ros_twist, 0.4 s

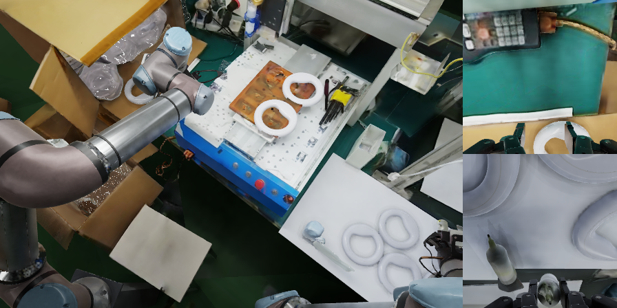R 493 -710 69, 70 -25 -67, 34 94 0, 28. L 760 306 134, 16 34 -93, -90 43 1, 49. Camera 186 -100 994, 39 11 -91, 28 -96 0

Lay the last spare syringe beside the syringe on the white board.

right_twist: {linear: {x: -0.005, y: 0.000, z: -0.029}, angular: {x: 0.00, y: 0.00, z: 0.00}}
right_gripper: {position: 0.000}
left_twist: {linear: {x: 0.000, y: 0.000, z: 0.000}, angular: {x: 0.00, y: 0.00, z: 0.00}}
left_gripper: {position: 0.049}
